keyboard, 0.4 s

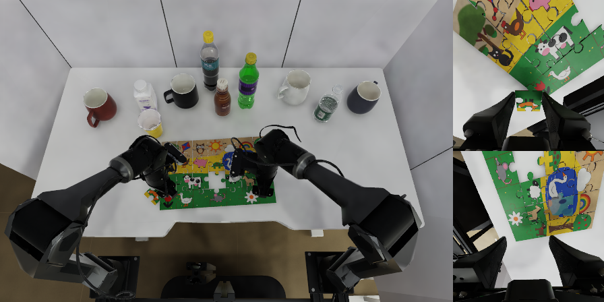R 106 769 242, 2 100 -4, 15 3 99, 80. L -194 804 227, -9 99 -11, 74 0 -67, 49. Camera 850, 0 92 40, 100 0 0

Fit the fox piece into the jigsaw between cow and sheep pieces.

R> d19 r1 s3 e2 x1 L> d23 w3 e16 x6
